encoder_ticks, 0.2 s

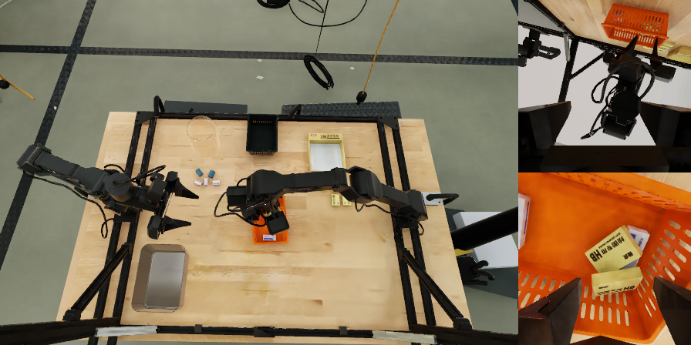R joints 2 141 129 -86 4 -19, -3 -15 56, 8 -13 -99, 93 36 3, 50. L joints -20 20 14 -6 -11 -17, -57 211 201, -15 -97 -21, 96 -10 -25, 80. Camera -295 25 1009, 40 0 -92, 2 -100 0
2068,3657,3521,1072,2089,1833,50,1826,2280,2209,1977,1923,1850,80

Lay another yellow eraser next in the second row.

2065,3651,3478,1107,2086,1830,51,1826,2280,2209,1977,1923,1850,80
